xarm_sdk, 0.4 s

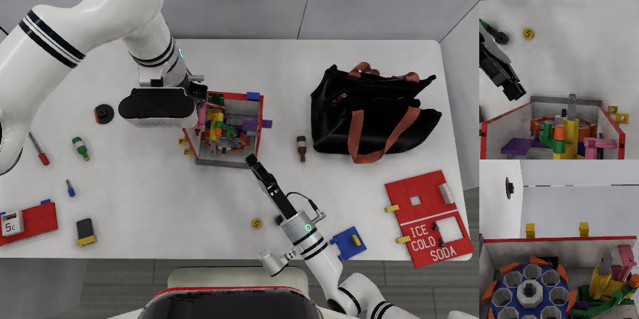R 327 -36 158, 83 56 4, -6 1 100, 17. L 408 83 264, 1 -9 -100, 6 99 -9, 17. Camera 147 -11 866, 25 0 -97, -1 -100 0
right.set_servo_cartesian([327.4, -36.4, 157.7, 87.6, 2.5, 123.9])
right.set_gripper_position(245)
left.set_servo_cartesian([408.1, 82.8, 263.5, -174.9, 1.1, 176.8])
left.set_gripper_position(246)

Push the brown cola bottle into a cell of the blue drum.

right.set_servo_cartesian([325.9, -47.6, 147.9, 92.2, 19.0, 124.3])
right.set_gripper_position(233)
left.set_servo_cartesian([409.7, 85.8, 262.1, -175.4, 1.2, 177.1])
left.set_gripper_position(260)
